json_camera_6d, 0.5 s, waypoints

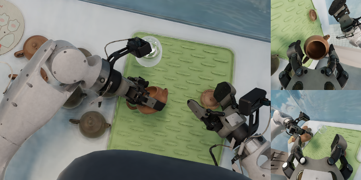R 162 5 872, -59 -76 27, 72 -35 60, 106. L 42 23 912, 79 34 51, 42 32 -85, 85. Camera 1012, 0 -22 -97
{"right": {"position": [0.162, 0.005, 0.872], "rotation": [0.362, -0.545, -0.756, 0.725, -0.345, 0.596], "gripper": 0.106}, "left": {"position": [0.042, 0.023, 0.912], "rotation": [0.456, -0.884, -0.106, 0.415, 0.317, -0.853], "gripper": 0.085}}

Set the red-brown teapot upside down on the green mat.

{"right": {"position": [0.127, 0.006, 0.846], "rotation": [0.543, -0.381, -0.748, 0.548, -0.514, 0.660], "gripper": 0.106}, "left": {"position": [0.052, -0.011, 0.887], "rotation": [0.197, -0.933, 0.300, 0.275, -0.241, -0.931], "gripper": 0.044}}
